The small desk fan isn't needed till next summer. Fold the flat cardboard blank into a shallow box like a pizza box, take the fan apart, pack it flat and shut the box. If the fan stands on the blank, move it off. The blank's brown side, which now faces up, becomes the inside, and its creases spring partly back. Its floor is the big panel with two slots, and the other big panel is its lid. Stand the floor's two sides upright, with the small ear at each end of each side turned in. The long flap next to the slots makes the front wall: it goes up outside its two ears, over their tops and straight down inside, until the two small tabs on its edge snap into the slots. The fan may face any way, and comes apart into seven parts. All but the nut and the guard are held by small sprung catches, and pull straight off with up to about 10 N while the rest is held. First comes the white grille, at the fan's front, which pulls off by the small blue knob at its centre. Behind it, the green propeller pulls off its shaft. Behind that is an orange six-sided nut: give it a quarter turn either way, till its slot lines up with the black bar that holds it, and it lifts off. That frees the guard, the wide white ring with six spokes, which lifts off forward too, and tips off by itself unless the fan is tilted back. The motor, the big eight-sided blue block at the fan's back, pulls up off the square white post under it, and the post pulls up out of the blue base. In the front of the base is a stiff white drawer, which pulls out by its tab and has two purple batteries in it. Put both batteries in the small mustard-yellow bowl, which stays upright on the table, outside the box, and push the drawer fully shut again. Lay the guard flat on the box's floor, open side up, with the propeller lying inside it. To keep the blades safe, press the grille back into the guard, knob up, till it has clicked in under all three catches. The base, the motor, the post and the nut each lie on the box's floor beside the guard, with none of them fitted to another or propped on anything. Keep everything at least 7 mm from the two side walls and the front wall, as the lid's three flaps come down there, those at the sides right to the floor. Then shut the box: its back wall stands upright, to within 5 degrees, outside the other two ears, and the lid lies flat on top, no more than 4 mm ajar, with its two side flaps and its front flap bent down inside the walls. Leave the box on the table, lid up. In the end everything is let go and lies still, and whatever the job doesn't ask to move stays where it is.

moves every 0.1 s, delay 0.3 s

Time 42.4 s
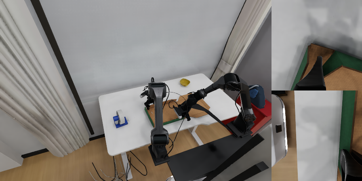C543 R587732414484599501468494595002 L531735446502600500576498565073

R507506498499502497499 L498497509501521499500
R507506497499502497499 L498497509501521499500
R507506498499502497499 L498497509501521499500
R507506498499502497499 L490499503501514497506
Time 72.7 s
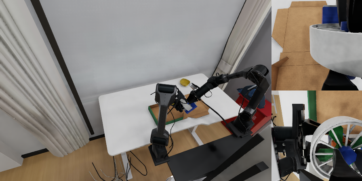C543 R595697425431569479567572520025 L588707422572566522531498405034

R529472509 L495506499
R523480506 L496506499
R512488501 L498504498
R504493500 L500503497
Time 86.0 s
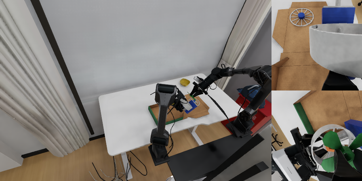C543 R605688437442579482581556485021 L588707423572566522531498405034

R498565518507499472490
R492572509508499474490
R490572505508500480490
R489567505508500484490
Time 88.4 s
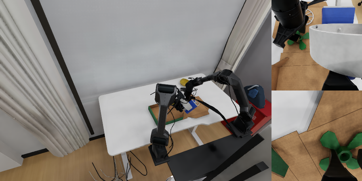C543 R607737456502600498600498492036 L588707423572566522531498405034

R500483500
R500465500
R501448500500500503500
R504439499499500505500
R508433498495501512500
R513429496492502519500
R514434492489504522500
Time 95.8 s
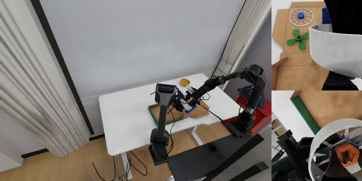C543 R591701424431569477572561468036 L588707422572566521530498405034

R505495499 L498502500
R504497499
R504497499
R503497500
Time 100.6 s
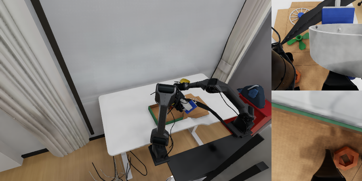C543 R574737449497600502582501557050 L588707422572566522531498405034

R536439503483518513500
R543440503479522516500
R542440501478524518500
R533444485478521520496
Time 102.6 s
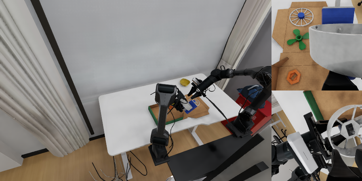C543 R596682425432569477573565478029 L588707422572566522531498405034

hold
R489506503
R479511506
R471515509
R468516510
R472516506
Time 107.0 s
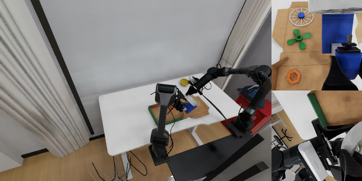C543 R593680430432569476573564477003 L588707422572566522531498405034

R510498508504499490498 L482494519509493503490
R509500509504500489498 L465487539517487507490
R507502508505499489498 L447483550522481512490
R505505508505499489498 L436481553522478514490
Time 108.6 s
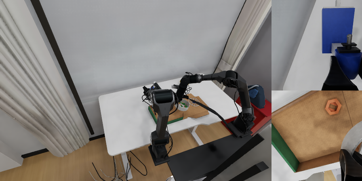C543 R575711432489599494599511489003 L521695443498571571561557445034

R488542496502500495498 L467523429471490497490
R495542499501500496498 L481526423470493491490
R498532500 L506524425472500482490
R497521501 L525521429475504474490
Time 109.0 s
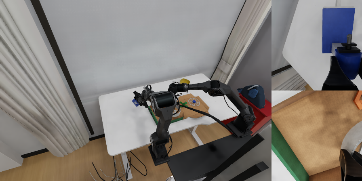C543 R562724428499600498600501491003 L501699427478583551565552445034

R495510502 L542511446484509467490
R494504503502499502498 L553501460492512463490
R494503503502499502514 L541497478498510474490
R495503503502499502510 L526497489499506485490
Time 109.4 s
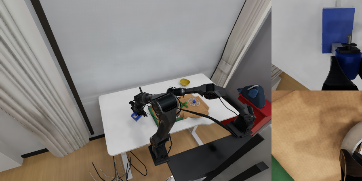C543 R563734427504600496599496490003 L501705404494597525574521436034

R495503502502499502506 L513500494499503493490
R495503502 L507501494498501496490
R497503502 L507501494498501497490
R498502501 L507501494497501497490
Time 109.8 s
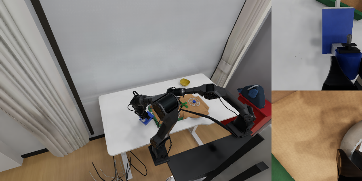C543 R563734428503600497599496490013 L511704398520596522571502430034

R498501500501500500511 L506501494498501497490
R499500500500500500511 L505501496
R500500499500500500506 L503501497
hold
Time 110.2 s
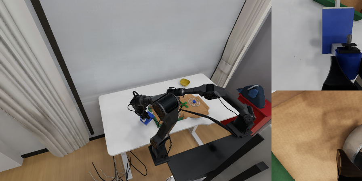C543 R562735428502600498600498491015 L512704397521595522571500430034

hold
hold
R500483499500500501500
R500466499
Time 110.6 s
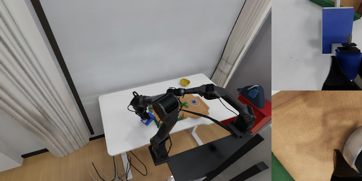C543 R562735429502600499600498491023 L513705396522595521571499429034

R508459505
R518460509500500501500
R538476520500500499505
R554492530499500497505
R561501539499500498506
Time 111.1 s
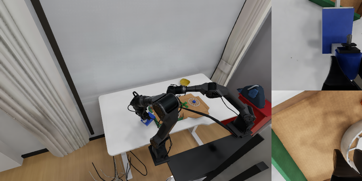C543 R561726429499600500600501491023 L513705396523595521571499429034

R562503541
R561502540500498501505
R560501539
R560501538500498502506
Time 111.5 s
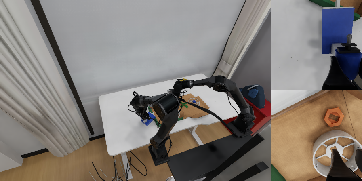C543 R578722438503600498600497491030 L513705396523595521571499429034

R560501538
R540500525
R519499512
R504498502
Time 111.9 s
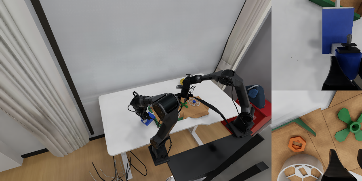C543 R599723451503600499600497493037 L513705396523595521571499429034

R499498499
R499499498
hold
hold
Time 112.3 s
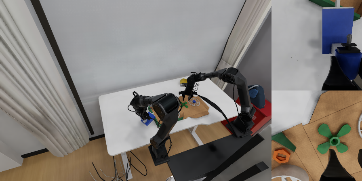C543 R607723456502600499600498493038 L513705396523595521571499429034

hold
hold
hold
R499509501
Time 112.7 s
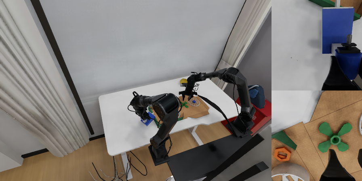C543 R607723455501600498600499493038 L513705396523595521571499429034

R499519501501500499500
R498528500
R500533500
R501527499
R501520500
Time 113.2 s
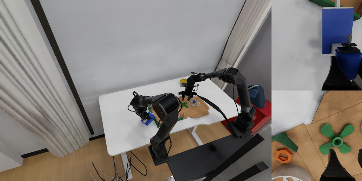C543 R606725456500600499600500493038 L513705396523595521571499429034

R501515500
R501514499
R501512499
R502511499
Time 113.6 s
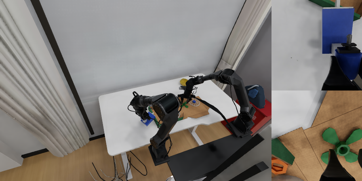C543 R606733456501600499600499493038 L513705396523595521571499429034

R502508499
R502506499
R503505499
R503505499
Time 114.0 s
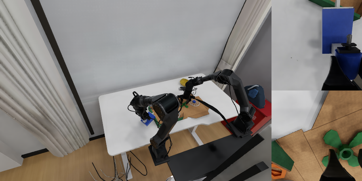C543 R605735456500600499600500493038 L513705396523595521571499429034

R503505499500500498487
R502504499500500498487
R501503500500500499493
hold
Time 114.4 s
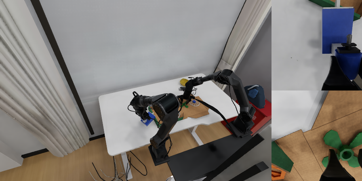C543 R606736456501600499600499492035 L513705396523595521571499429034

hold
hold
R500499501500500500484
R500499501500500500484
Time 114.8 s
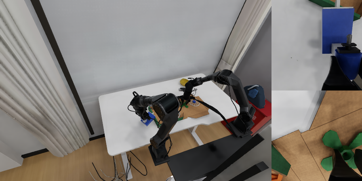C543 R606737455502600499600498492026 L513705396523595521571499429034

R500499501500500500490
R500500500500500500490
R500500500500500500490
R500482500
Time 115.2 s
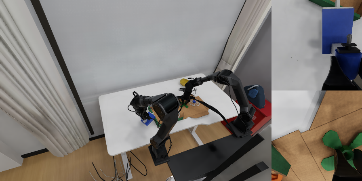C543 R606737455502600499600498492021 L513705396523595521571499429034

R500465500
R491458494500495500490
R483458486500490500490
R467472471500480500490
R456485459500471500490
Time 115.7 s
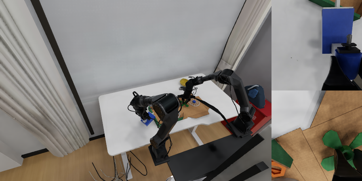C543 R606732456502600499600498493021 L513705396523595521571499429034

R448492452500466500490
R447496450500464499490
R448498450499464499490
R449498450499464498490
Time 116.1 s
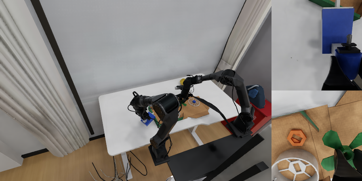C543 R594723447501600500599499515021 L513705396523595521571499429034

R467498467499476499490
R486499483499488499490
R499499496500496499490
R502499501
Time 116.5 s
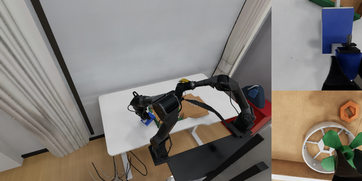C543 R576723430500600500585500552021 L513705396523595521571499429034

R502499501
R502499501
R502499501
R501499501
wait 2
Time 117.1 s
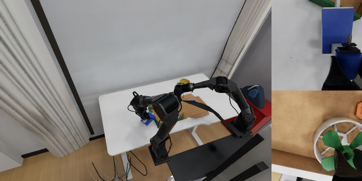C543 R574723427501600500581499558021 L513705396523595521571499429034

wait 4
R503506499
R506513498
R506520498
R503524499
R501526500
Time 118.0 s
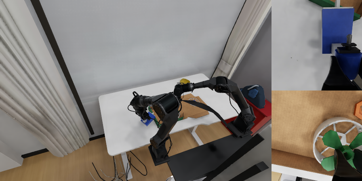C543 R575724427502600500581498558021 L513705396523595521571499429034

R500528500
R501523500
R501518500
R501511500
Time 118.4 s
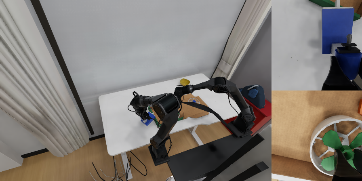C543 R576730427502600500581498558021 L513705396523595521571499429034

R500507499
R500505499500500500514
R501504499
R501504499500500500496
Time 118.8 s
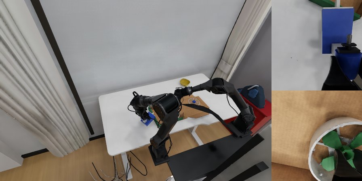C543 R576734427502600500581498558021 L513705396523595521571499429034

R500504499500500500490
R500503499500500500495
R500503499
hold
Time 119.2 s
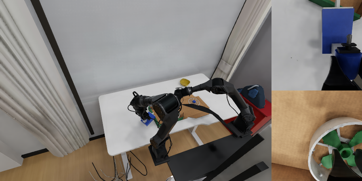C543 R576735427502600500581498558025 L513705396523595521571499429034

hold
R500500499500500500514
R501500499500500500514
R500500500500500500507
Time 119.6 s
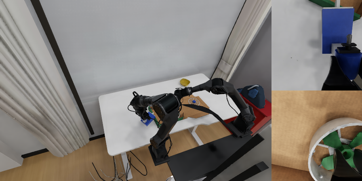C543 R576735427502600500581498558023 L513705396523595521571499429034

hold
hold
hold
R499482500
